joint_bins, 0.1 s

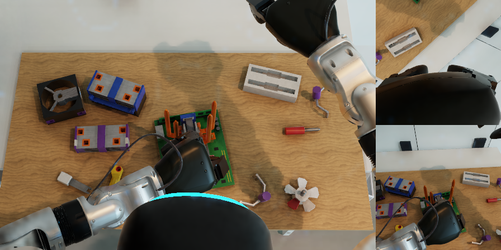R joints -60 -51 46 13 -32 -5 2, 423 -87 251, 39 25 -89, 46 78 42, 27, tips -30 66 135, -29 100 127, -56 40 57. L joints -21 39 -61 -10 88 6 6, 260 12 58, 51 -6 -86, 19 -97 18, 12, tips -1 74 129, 3 92 132, 43 42 57. Camera 0 0 859, 38 4 -92, 9 -100 -1

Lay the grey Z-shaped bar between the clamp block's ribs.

128 128 128 128 128 128 128 90 128 128 128 128 128 128 128 128 128 127 128 129 130 127 127 129 0 128 128 128 128 128 128 128 128 128
